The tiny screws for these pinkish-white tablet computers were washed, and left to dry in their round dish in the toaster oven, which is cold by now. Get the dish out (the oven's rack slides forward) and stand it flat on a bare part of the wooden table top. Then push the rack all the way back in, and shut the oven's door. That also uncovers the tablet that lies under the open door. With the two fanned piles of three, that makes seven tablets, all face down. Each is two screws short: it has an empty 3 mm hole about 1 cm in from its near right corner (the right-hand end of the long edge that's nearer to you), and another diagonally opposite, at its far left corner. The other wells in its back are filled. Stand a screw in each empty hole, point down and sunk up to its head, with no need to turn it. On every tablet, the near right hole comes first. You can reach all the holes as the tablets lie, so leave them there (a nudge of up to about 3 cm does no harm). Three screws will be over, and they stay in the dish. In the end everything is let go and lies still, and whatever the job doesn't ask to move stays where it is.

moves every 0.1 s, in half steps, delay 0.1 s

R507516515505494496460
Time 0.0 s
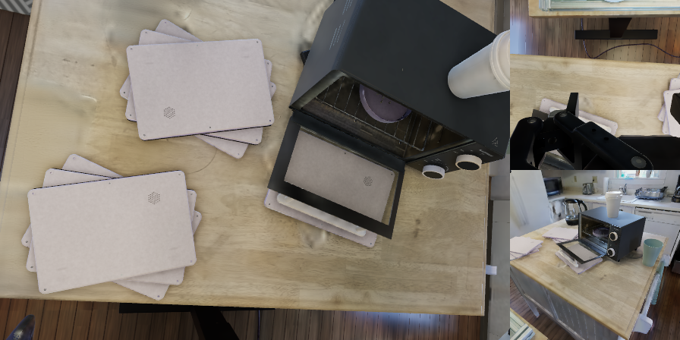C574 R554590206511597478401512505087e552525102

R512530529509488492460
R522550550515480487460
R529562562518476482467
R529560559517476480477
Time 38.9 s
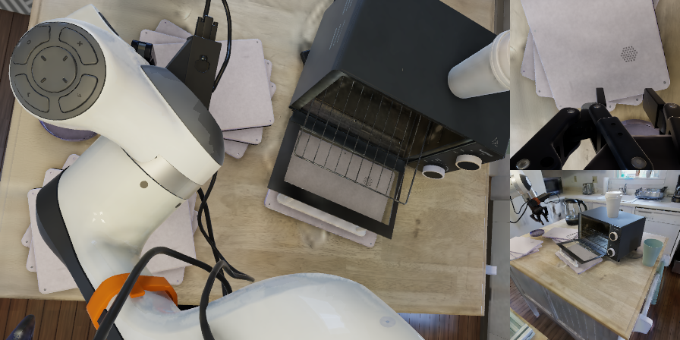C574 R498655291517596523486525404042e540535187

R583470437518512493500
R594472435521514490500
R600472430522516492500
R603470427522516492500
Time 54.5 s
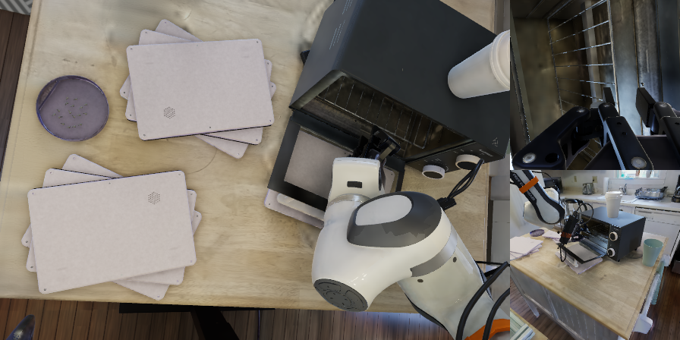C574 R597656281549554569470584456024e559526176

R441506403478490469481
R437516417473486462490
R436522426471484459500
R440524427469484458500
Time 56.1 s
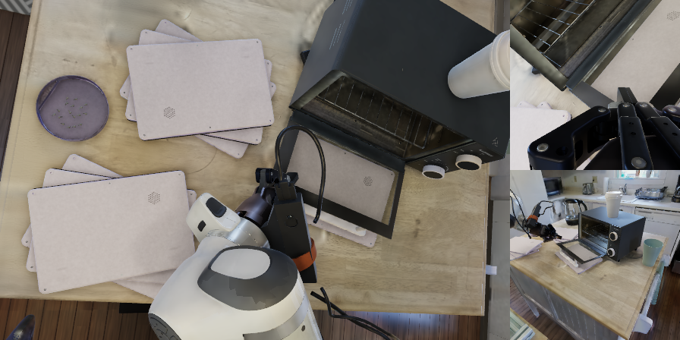C574 R559659261563553556539541417000e545523169

R466528445459484459500
R466534448459486459500
R467540449459486459500
R485552458470490468500
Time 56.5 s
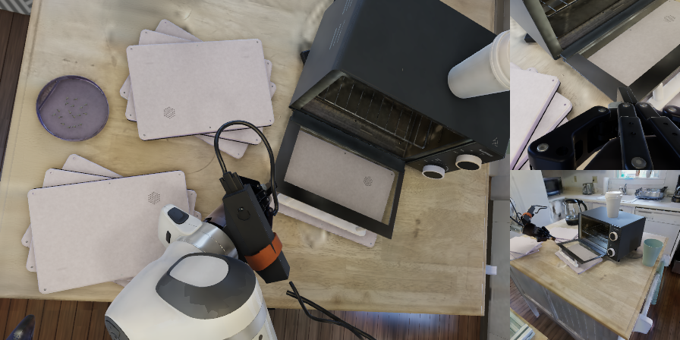C574 R549661257567553552551517416000e541525171

R505562466481496474500
R522562471489500481500
R532558473493502485500
R529548475494502487500
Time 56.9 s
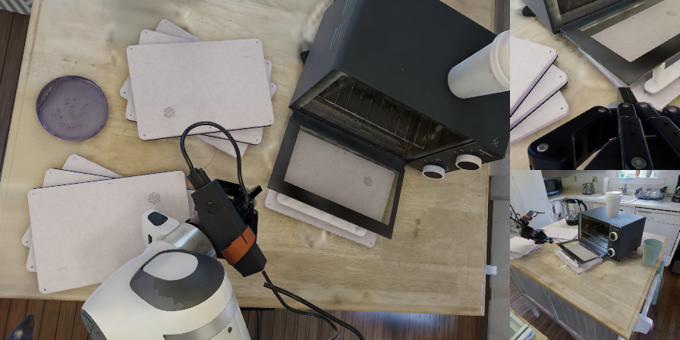C574 R545666256569553550556506417000e537528176

R529538478497500487500
R529532478500500487500
R531530478501500489500
R531530478501500489500
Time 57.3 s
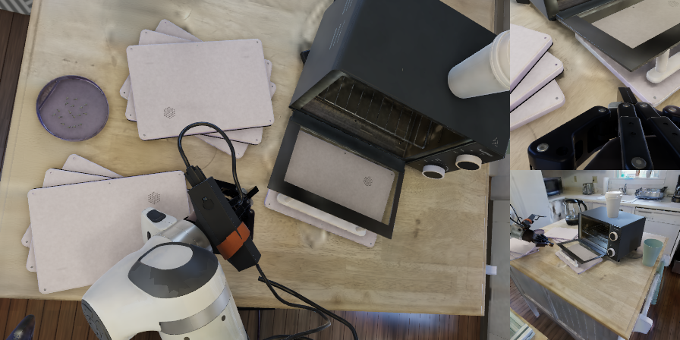C574 R545672256569554548555503417000e536531181

R530528480501500489500
R530522480504500489500
R530518480504498489500
R529512478504498489500
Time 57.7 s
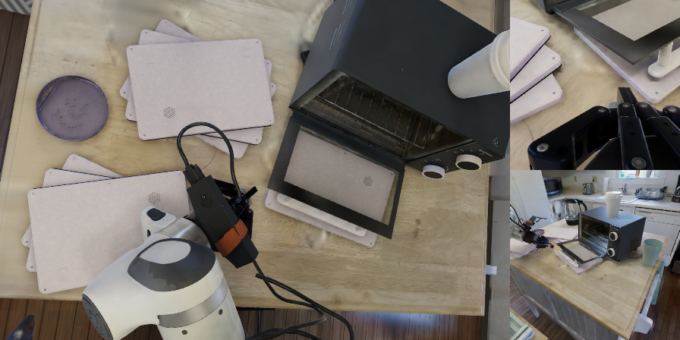C574 R545674256570554547555501417000e535533183

R530510477505498490500
R530508477505498490500
R530508477505498490500
R526508475503500492500
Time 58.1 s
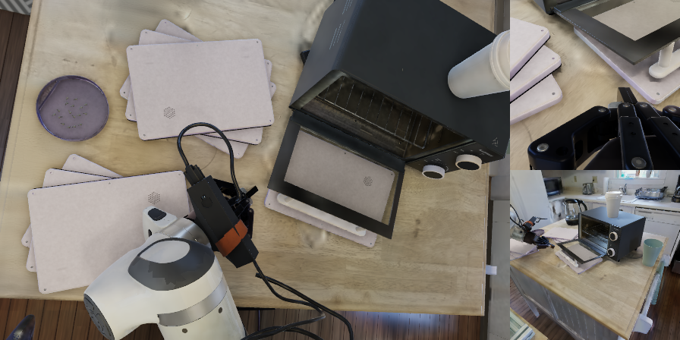C574 R546675256571553548555501417000e534533184

R516504479
R507500486
R502496496
R500494500
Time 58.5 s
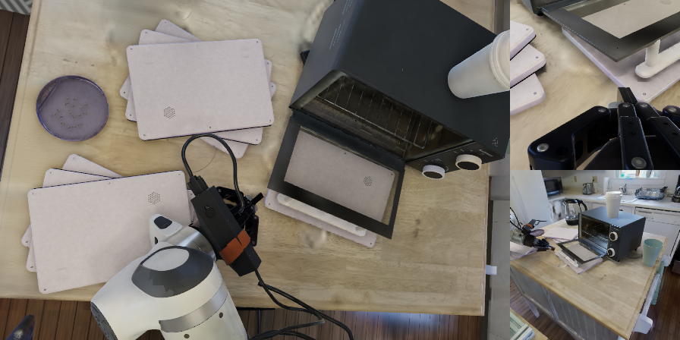C574 R549677253572550548555500417000e534534185

R501494502
R500494503
R500494503
R498496501
R498496501
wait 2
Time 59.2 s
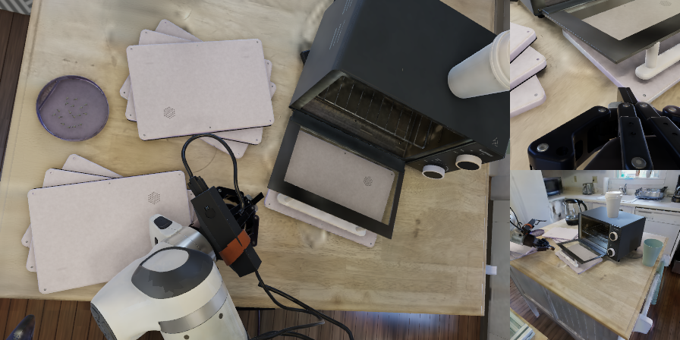C574 R549676253572549548555501417000e533534185

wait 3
R508502509
R515504521
R525504529
R531506534
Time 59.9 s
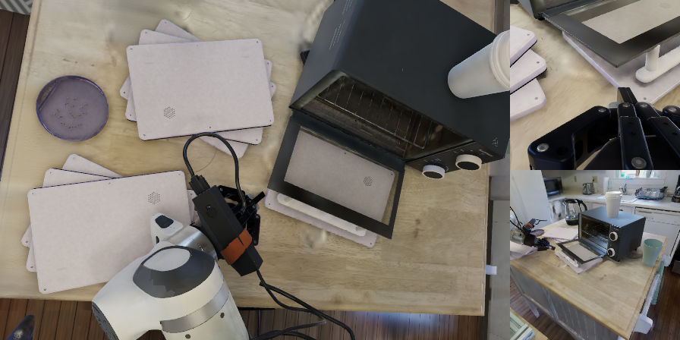C574 R550676254572549549555501417000e534534185

R529508533
R522510529
R513496528495496504500
R507480526495496504500
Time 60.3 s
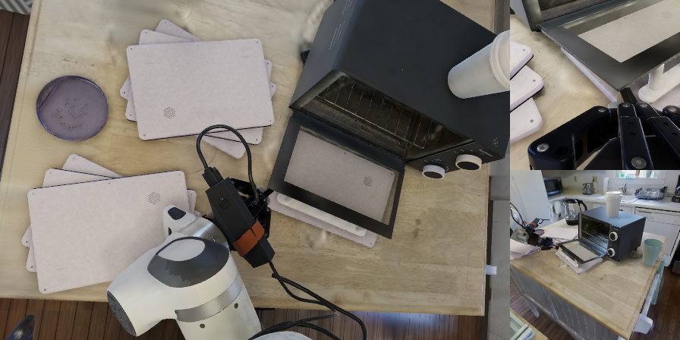C574 R555675257573548549555501416000e536534185

R504460526
R502444524
R506422529
R510408531
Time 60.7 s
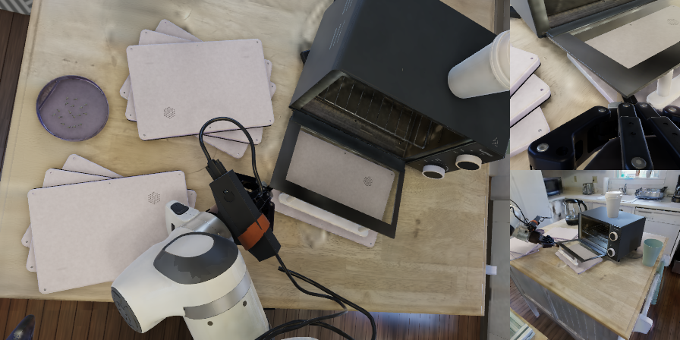C574 R555671260572549550557501418000e538532183

R519400534
R523398539
R528402548
R528408555
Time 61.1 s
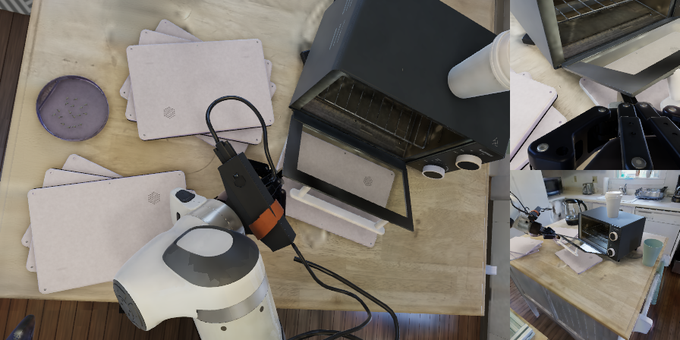C574 R557658265571549550557501418000e541527175

R530418566
R531426576
R532438586
R530452587
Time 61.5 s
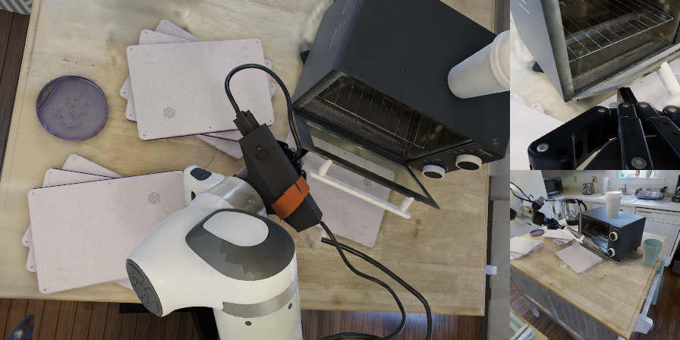C574 R561646273572548550557501418000e544524170

R523470570
R518484564
R515494558
R511502553495502504500
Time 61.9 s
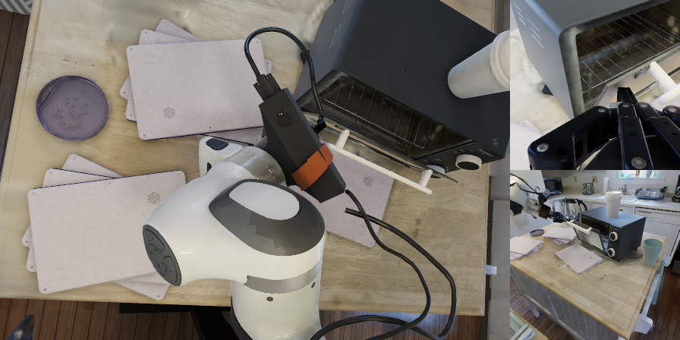C574 R565639282572548551557501418000e546523170

R510508552495502504500
R508514549495502504500
R508516546495502504500
R505518543495502504500
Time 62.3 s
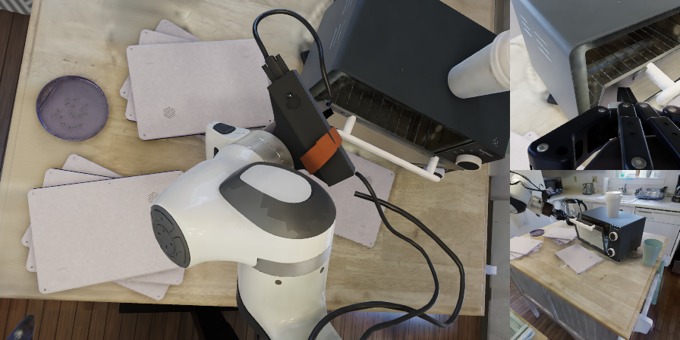C574 R567637286572547551557501418000e546524171

R503518537495502504500
R503520534495502504500
R503520534494502505500
R504520536494502505500
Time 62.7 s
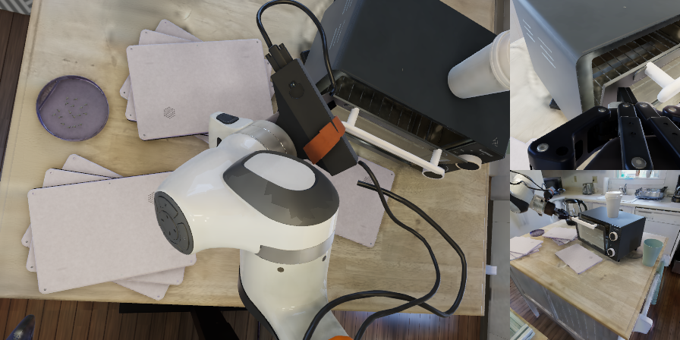C574 R568637289572547550557501418000e546525173

R502520533494502505500
R499522527495502504500
R498522523495502504500
R497522518495502504500
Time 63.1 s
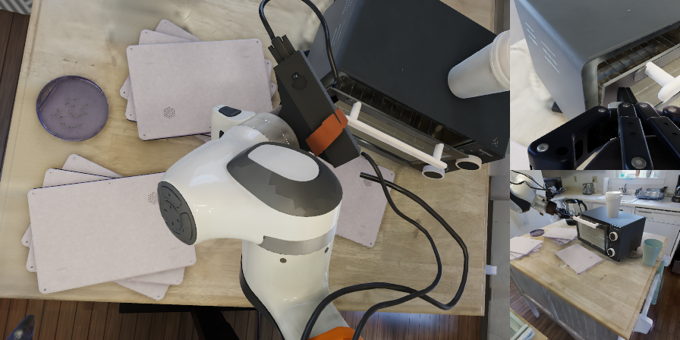C574 R569637291573547550556501417000e546526174

R499522517495502504500
R499520517495502504500
R499520514495502504500
R499514514
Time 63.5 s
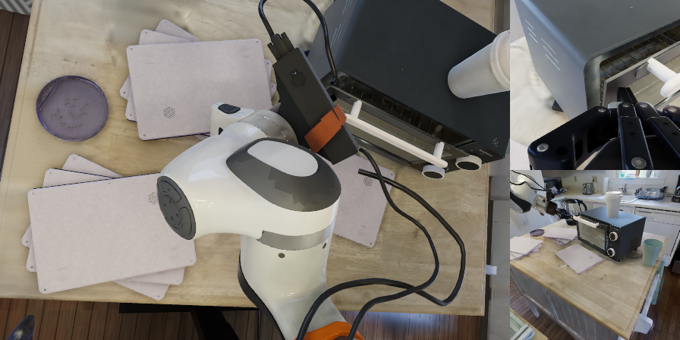C574 R568638292572548549556500417000e546526176

R500508513
R502502511
R502498511
R502496511
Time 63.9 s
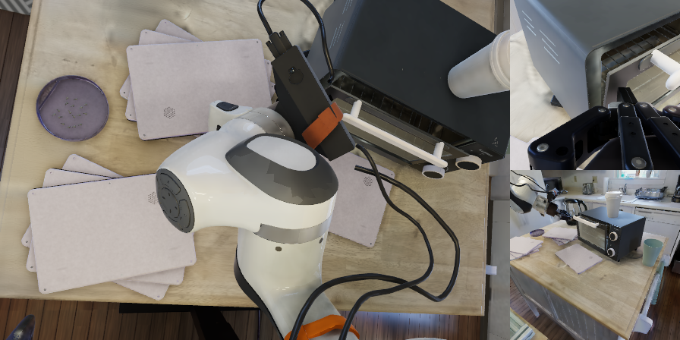C574 R568640292572550548555500417000e546527177

R502496511
R502496511
R502496511
R502496511
R503496510
R503496510
R503496510
R490490498
R478486487
R457470471
R437456457
R421460454498500507514
R418464454495502512508
R417482458493504516505
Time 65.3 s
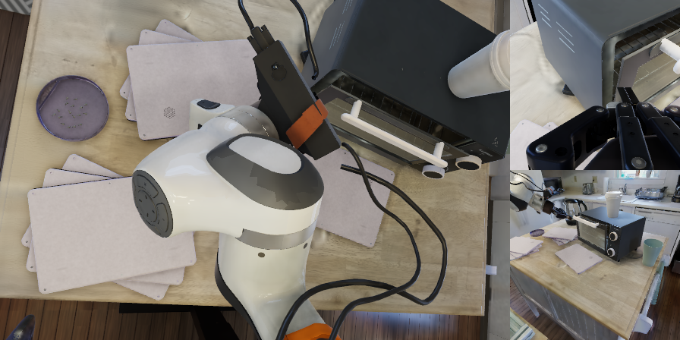C574 R559638292569553548556501417007e545526175

R415498462491506521500
R410514469490506525500
R434512472492504518500
R434518475492504518500
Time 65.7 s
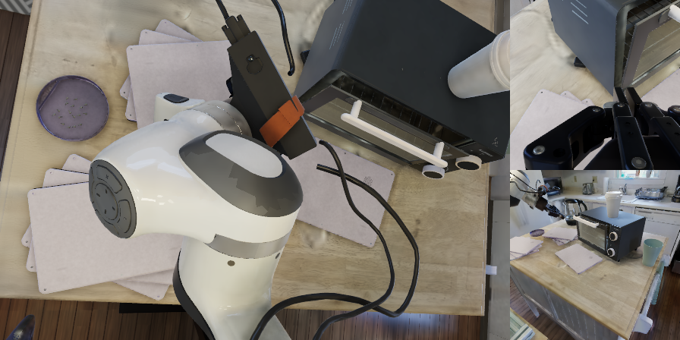C574 R546638289564563544554505416008e543525173

R428526477490506519500
R414534476487506522500
R434526478490504516500
R429528479489504518500
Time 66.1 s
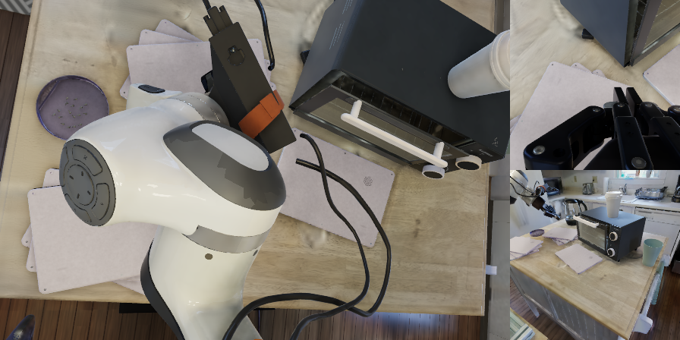C574 R535641289556572540551507415008e542526175

R426530479487506519500
R414534476485508523500
R434526478489506515500
R431528478487506516500
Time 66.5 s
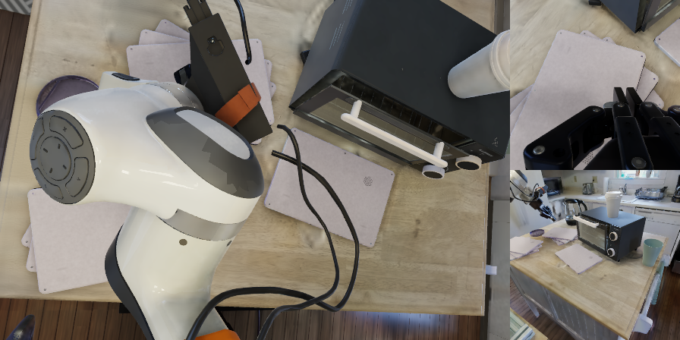C574 R525645289548580535548509413008e541528178

R425532477486506517500
R411536476484506521500
R432528476489504515500
R431530478487506516500
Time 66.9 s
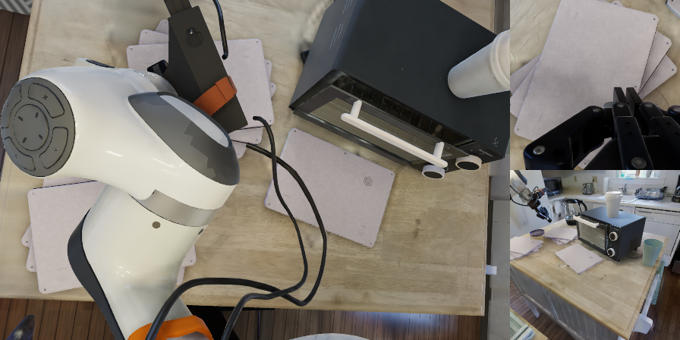C574 R515648289541586530545509411008e539530181

R427532476486506517500
R413536475483508523500
R434528475486504515500
R431530475485504516500
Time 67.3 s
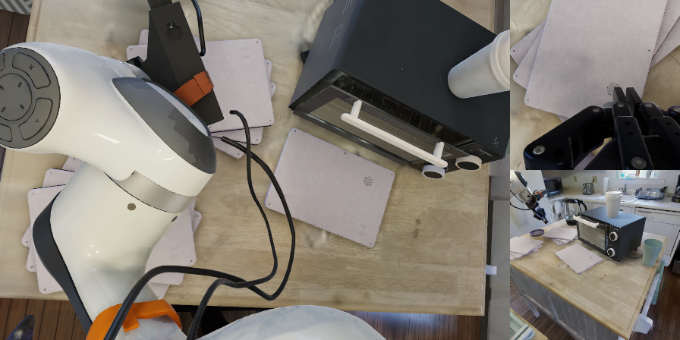C574 R503653289531592524541509409008e538533185

R424532473483506517500
R410536472481508521500
R430530473485504516500
R427532473485504516500
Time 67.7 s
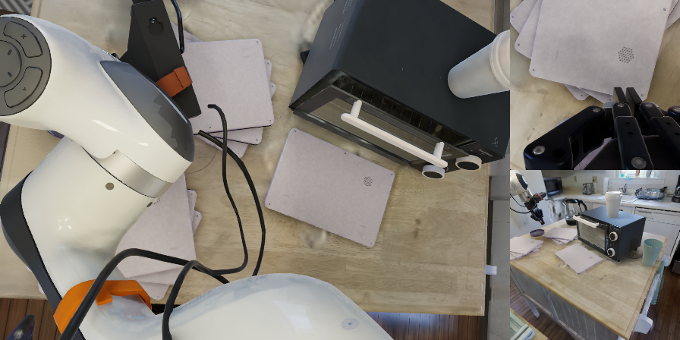C574 R494656289523596518538509408008e537537189

R423534471482506518500
R414534471480506520500
R428528472483504514500
R438528471484502511500
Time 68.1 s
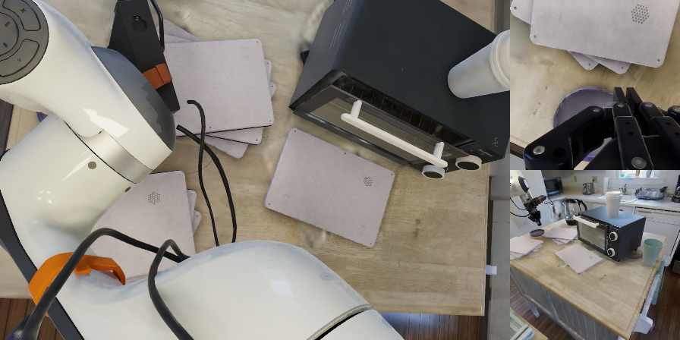C574 R482660289511599511533507406008e536542194

R447528469485502510500
R450526466485502507500
R456524467487502506500
R460520466488500505500
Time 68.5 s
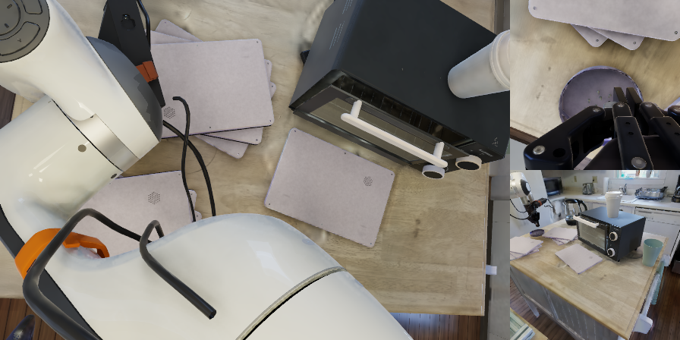C574 R475664290505600507531505405008e535546198

R466516463490500503500
R469514464489500502500
R470512462489500502500
R470512462489498502500
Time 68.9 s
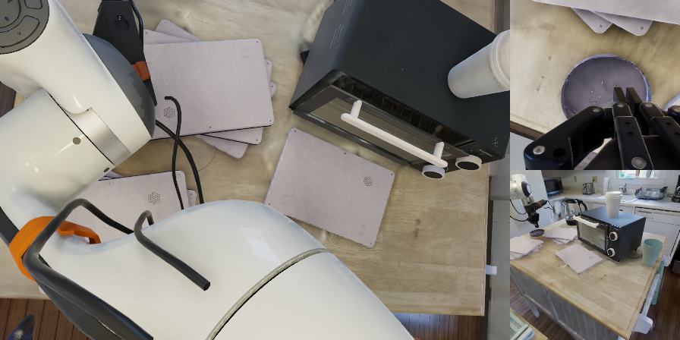C574 R471666290501600505529504405008e534548200

R472512461489498502500
R477510461490498501500
R483506462492498499500
R487504461492498497500
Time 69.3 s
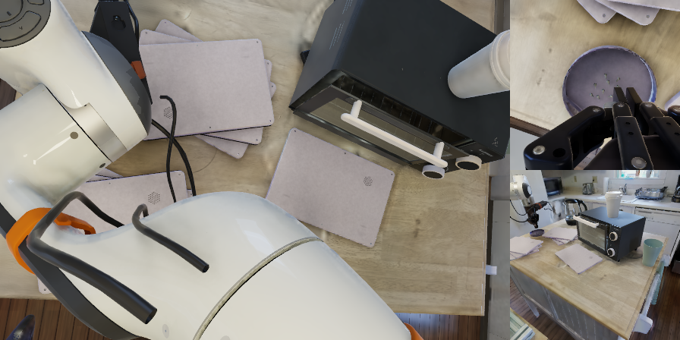C574 R469667290499600503529504404008e534550201

R487502461492496497500
R489500459492496497500
R488502458492496497500
R493502461493498495500
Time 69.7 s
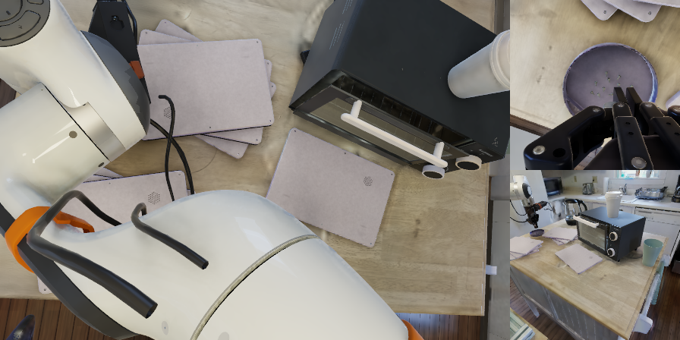C574 R468668289498600503529503404008e534550201

R500500469495498497500
R505500478
R508498485
R509494492
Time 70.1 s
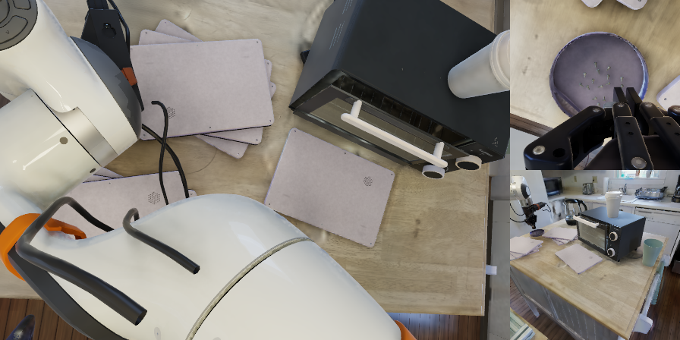C574 R466669286499600500530500405008e534550201

R507492496
R507490499
R506492500
R506496500
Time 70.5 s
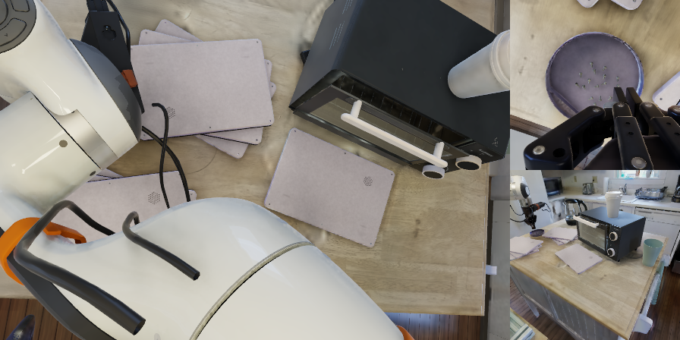C574 R467668285499600500531500405008e534550201

R504502502
R503504500
R500504503
R497502503
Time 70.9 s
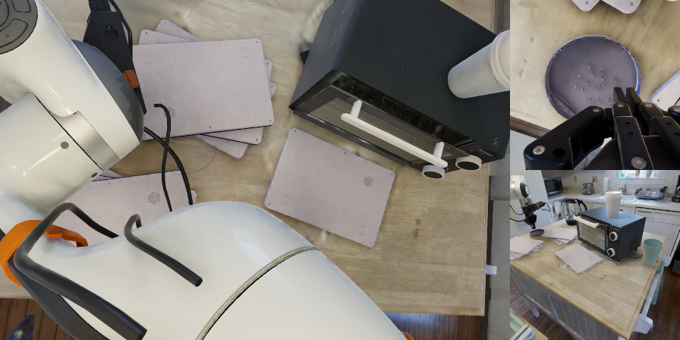C574 R468668285500600500530500405008e534549200

R497502503
R497502503
R497502503
R497502503
R497502503
R500524503
R503540503
R505554503
R504558505504500502500
R500548506
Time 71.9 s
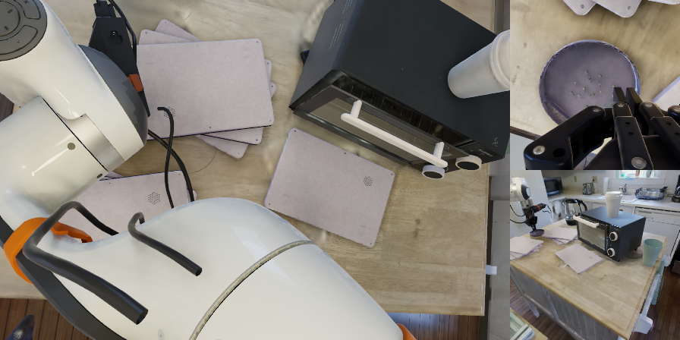C574 R469671284500600499530499405008e534550201

R498540507
R495532507
R495528510
R495524510
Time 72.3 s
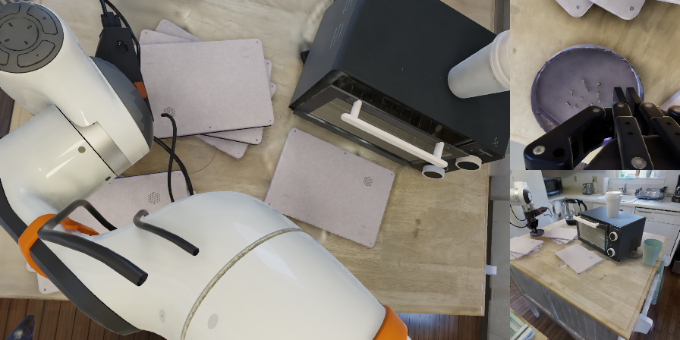C574 R469676284499600499529499404008e534552202

R495524510
R496520511
R496518511506498498500
R496516511506498498500
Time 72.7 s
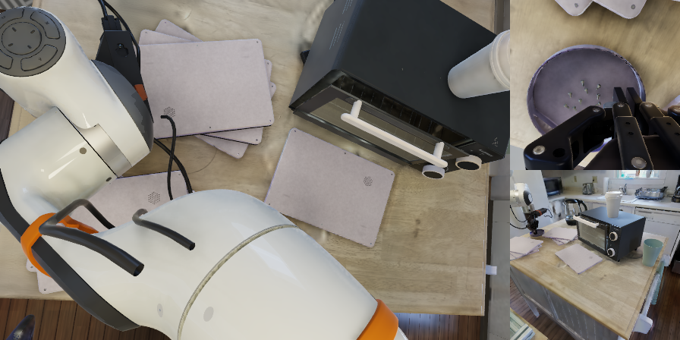C574 R469678283499600499529499404008e533553203

R495516512506498498500
R495516512506498498500
R496516514506498498500
R496514514506498498500
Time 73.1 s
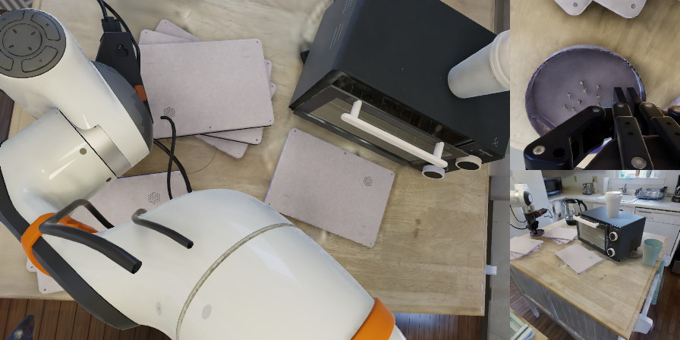C574 R469679283499600499529499404008e533553203

R496514514506498498500
R496514514506498498500
R496514514506498498500
R495512512
